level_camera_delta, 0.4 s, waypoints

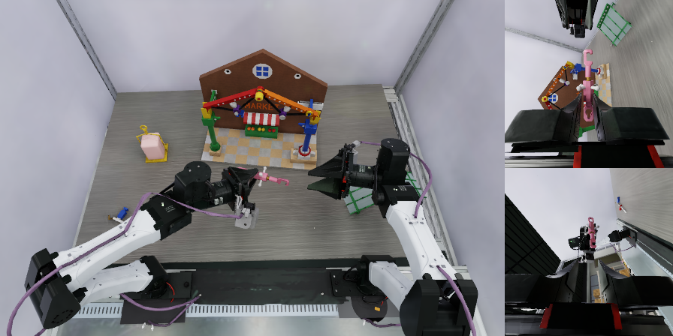R 137 691 366, -97 12 23, 2 93 -37, 40. L -10 712 387, 89 27 37, -7 88 -48, 20. Camera 966, -2 87 50, 100 2 0

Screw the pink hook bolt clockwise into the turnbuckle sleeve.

R502501499500498501499 L502494511502495497480
